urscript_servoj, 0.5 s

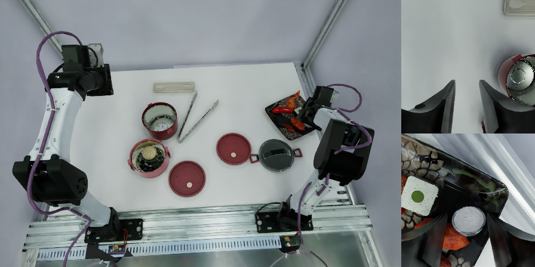R joints -22 107 64 -11 14 14, 394 -498 37, 46 -44 -77, -65 -75 5, 56. L joints 0 100 101 -48 0 0, 451 310 244, 70 1 -72, 1 -100 -1, 34. Camera -86 -7 876, 47 -2 -88, -5 -100 -1
servoj([-0.3821, 1.8698, 1.1223, -0.1885, 0.2468, 0.2368]) # right
rq_move(98) # right
servoj([-0.0032, 1.7370, 1.7653, -0.8434, -0.0071, -0.0037]) # left
rq_move(159) # left

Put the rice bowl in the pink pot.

servoj([-0.3839, 1.8710, 1.1226, -0.1904, 0.2452, 0.2390]) # right
rq_move(255) # right
rq_move(160) # left
